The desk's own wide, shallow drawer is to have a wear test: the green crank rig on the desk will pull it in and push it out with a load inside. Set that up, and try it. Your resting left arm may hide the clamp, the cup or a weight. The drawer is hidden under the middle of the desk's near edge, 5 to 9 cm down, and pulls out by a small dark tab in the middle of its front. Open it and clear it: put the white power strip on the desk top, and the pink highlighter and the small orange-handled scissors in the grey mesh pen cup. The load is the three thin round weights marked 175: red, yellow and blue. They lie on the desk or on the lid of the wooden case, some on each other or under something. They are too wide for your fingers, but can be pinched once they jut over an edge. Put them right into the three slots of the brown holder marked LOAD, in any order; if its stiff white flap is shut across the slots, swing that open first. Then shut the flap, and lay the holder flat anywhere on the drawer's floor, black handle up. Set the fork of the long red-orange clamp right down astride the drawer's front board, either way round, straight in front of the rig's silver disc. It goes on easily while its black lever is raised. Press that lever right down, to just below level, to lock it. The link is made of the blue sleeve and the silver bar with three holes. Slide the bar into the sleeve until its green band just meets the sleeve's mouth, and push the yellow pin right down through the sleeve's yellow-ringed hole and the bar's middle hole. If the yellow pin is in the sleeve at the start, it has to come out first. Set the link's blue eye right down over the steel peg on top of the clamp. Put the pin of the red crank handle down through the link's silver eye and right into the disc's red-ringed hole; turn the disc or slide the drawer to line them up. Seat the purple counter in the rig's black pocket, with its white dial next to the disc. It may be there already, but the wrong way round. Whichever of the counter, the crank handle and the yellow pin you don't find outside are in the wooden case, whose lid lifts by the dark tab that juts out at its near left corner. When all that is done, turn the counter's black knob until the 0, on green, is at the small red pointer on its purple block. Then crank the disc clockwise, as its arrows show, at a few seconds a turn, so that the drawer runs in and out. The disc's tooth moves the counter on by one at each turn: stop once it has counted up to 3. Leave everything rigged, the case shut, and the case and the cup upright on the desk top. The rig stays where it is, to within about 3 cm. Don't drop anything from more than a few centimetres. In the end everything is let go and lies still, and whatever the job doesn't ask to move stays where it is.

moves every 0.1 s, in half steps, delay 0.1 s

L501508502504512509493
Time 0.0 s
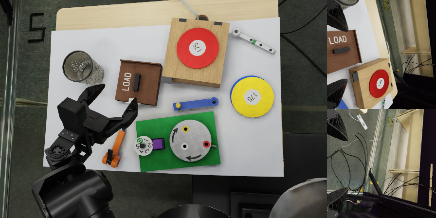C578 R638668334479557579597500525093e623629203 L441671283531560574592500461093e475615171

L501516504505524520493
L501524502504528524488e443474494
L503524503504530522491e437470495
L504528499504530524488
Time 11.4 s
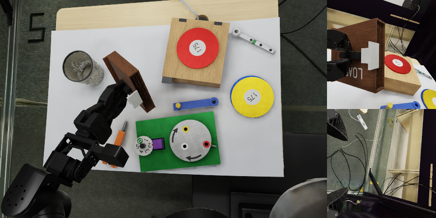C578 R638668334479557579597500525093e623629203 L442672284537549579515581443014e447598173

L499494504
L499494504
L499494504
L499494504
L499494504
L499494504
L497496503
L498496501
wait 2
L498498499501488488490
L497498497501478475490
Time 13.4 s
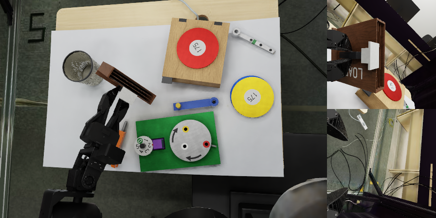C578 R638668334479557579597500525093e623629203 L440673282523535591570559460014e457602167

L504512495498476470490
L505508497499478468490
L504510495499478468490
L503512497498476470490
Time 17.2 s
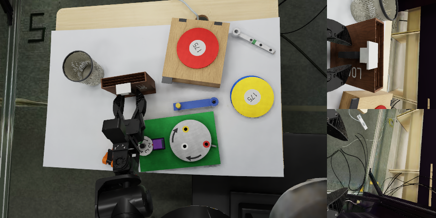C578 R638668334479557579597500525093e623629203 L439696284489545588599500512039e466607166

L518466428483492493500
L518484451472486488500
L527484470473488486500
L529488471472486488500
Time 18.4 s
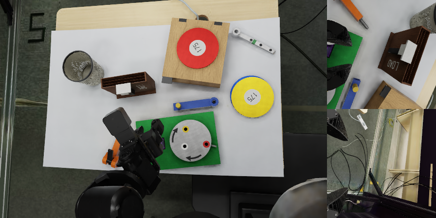C578 R638668334479557579597500525093e623629203 L456693258488592538588492547035e460597160

L528490518477496492500
L537492531483506495500
L540494551490514497500
L535496566496518499500
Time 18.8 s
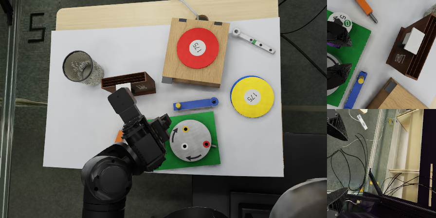C578 R638668334479557579597500525093e623629203 L463691263492597525588495547034e456605172

L532496569498520501500
L520496545498514501500
L520496545498512501500
L524498557498514501500
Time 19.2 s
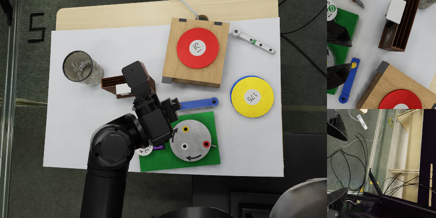C578 R638668334479557579597500525093e623629203 L468690273494597523593497538034e452610185

L530496571498518499500
L519498545498512499500
L516496546498510501500
L524498555496514501500
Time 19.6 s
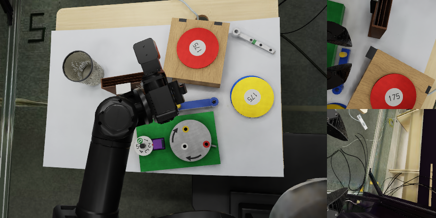C578 R638668334479557579597500525093e623629203 L473690283496598522596497529034e449614199

L527494572498518501500
L516496546499512502500
L516496546499510502500
L524498555496514501500
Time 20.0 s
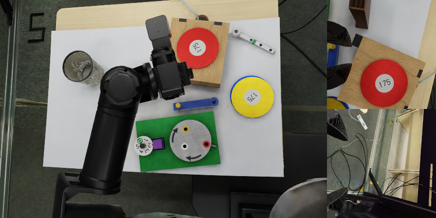C578 R638668334479557579597500525093e623629203 L478689294498598521598498519034e449615213

L528494570498518501500e497490593
L514496546499510502500e491486560
L513496543498510501500
L522498554496516501500
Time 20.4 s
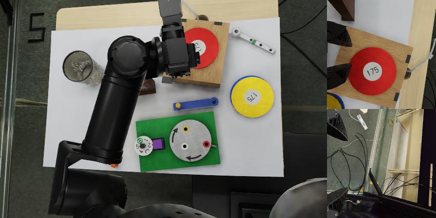C578 R638668334479557579597500525093e623629203 L482689304499598519599499510034e450614227

L529492573498516501500
L520496547498510501500
L520496545498510499500e507478558
L524498555498514501500e512472574
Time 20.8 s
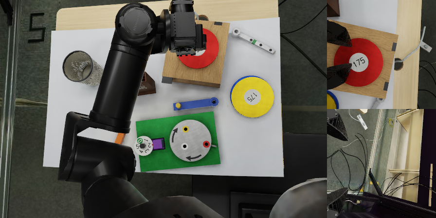C578 R638668334479557579597500525093e623629203 L488688315502599517600498500034e454612241

L519494564497516503500
L517496544498510501500
L514496537498508501500
L515498533498508501500
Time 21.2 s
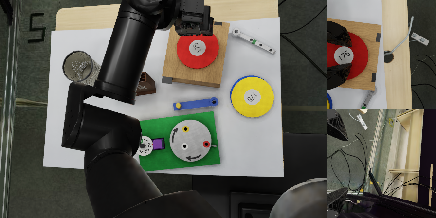C578 R638668334479557579597500525093e623629203 L491687325501599515600500492034e457607253

L517494534500508500500e509470542
L511498526498506499500e500470535
L498500520499504504500
L500500516499504502500
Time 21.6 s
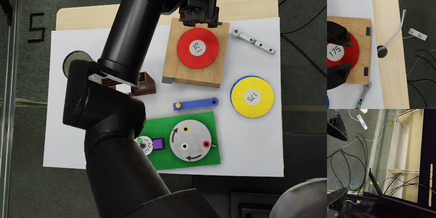C578 R638668334479557579597500525093e623629203 L493686331501599514599500487034e460603260

L507500510
L503498511
L504500509498502499500e499480518
L506500510498504499500e496476520
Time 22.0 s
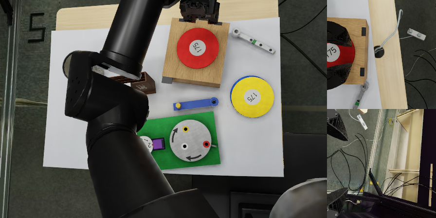C578 R638668334479557579597500525093e623629203 L496686333504599514599498485034e461601263

L495498511
L494500507
L497500503
hold
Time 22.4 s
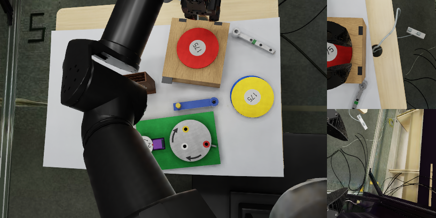C578 R638668334479557579597500525093e623629203 L495686335503599513599500484034e461599265

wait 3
L496520499
L494536500
L495538496499502502500
L497530497
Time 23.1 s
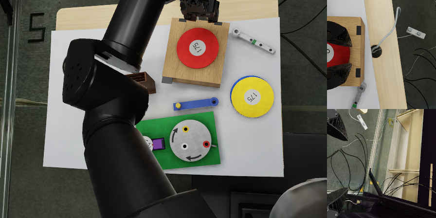C578 R638668334479557579597500525093e623629203 L494691335502599514599500483034e462599265

L497524497
L496520499
L498516499
L498510499
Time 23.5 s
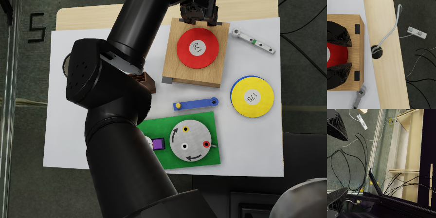C578 R638668334479557579597500525093e623629203 L494695335502599513599500483034e463600265

L498508499
L500510500
L500508500
L500508500e497492503
